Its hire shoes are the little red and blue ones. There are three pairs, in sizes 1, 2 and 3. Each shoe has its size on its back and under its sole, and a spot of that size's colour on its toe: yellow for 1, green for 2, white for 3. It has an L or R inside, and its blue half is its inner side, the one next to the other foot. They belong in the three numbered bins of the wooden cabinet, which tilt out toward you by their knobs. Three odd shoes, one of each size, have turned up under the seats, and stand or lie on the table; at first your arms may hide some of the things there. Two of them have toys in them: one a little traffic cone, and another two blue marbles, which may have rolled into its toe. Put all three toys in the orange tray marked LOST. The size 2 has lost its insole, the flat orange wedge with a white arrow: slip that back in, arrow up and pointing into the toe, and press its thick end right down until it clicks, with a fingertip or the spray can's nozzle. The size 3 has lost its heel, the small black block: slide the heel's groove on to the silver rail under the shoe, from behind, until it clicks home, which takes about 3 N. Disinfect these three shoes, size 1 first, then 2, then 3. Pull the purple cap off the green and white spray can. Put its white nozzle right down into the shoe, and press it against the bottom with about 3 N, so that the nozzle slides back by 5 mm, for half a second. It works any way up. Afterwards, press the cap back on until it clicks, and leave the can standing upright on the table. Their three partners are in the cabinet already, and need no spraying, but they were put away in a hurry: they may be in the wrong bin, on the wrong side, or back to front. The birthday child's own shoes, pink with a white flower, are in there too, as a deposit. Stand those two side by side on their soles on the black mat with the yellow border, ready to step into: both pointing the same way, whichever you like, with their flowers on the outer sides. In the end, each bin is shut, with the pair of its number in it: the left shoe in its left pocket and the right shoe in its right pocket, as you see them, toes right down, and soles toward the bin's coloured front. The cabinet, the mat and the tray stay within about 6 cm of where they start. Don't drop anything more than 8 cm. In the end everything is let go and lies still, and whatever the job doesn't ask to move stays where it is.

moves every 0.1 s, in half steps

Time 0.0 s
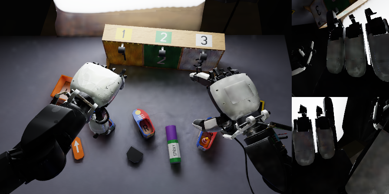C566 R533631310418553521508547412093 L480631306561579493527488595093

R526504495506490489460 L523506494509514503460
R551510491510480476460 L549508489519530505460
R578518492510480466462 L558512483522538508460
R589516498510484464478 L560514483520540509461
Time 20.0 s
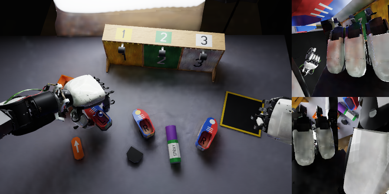C566 R583638298500600500592500461047 L465661311552571452567502575040

L475426519527492528490
L470438524529490525490
L463452529525488526490
L458460536525486528490
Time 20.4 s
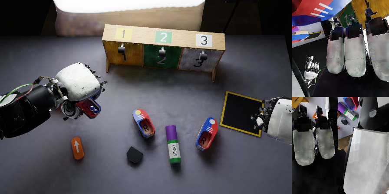C566 R583638298500600500592500461047 L458650316539587469562500579040

L459472540526488530490
L460480540521490529490
L459488542518488529490
L449492546516488534490
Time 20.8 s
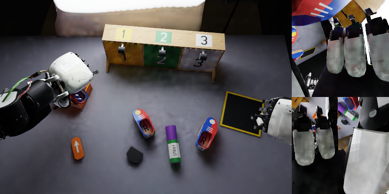C566 R583638298500600500592500461047 L450647324523596484556500583040

L448500548513490536490
L446504549511490537490
L446512549506488535490
L446516549504488536490
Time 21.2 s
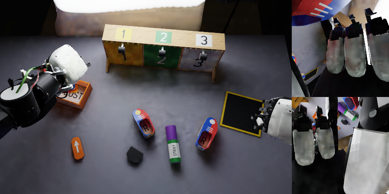C566 R583638298500600500592500461047 L438648334496600493549509587040

L467512530502492522490
L474522525502494522490
L472530525501494526490
L474528523501496526490
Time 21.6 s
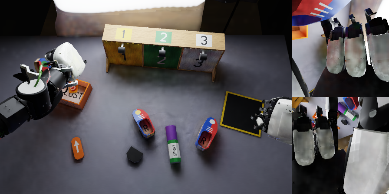C566 R583638298500600500592500461047 L432651339482598493543514589040

L496514509506500523490
L508504499511504525490
L513498496514508530490
L515498495514508530490
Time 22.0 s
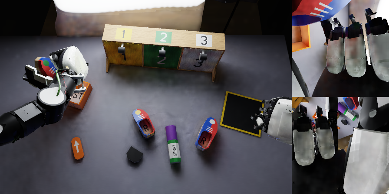C566 R583638298500600500592500461047 L431652340465594499541516590040

L517500495511508528490
L515500493511506528490
L513500494514506530490
L513500494514506530490
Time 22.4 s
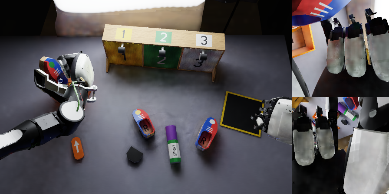C566 R583638298500600500592500461047 L434652339446583510542517589040

L511502496513506528490
L511502496513506528490
L511502496514504530490
L511502494515504528490
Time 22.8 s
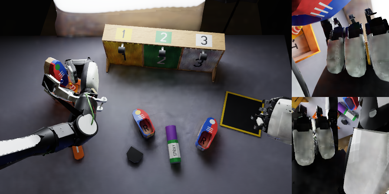C566 R583638298500600500592500461047 L436653338431570519542517589040

L513502494515504528490
L513504494513506528490
L511504496513506528490
L511506494513504528490
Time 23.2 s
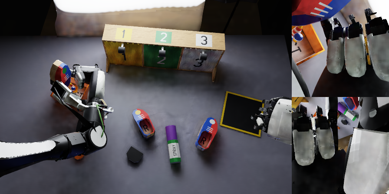C566 R583638298500600500592500461047 L438654337421556527543517589040

L506502497509502519490
L502502500505500505490
hold
L496494501
